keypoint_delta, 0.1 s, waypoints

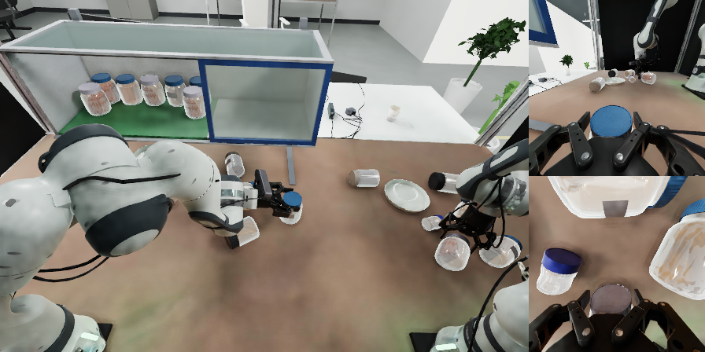R 716 793 464, -11 97 -22, 74 -6 -67, 88. L 141 720 601, 95 25 18, 19 0 -98, 87. Camera 822, 2 71 71, 100 -3 0

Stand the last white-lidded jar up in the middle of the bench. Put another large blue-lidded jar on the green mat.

R498498500505500497499500503 L501500499501500497498500506
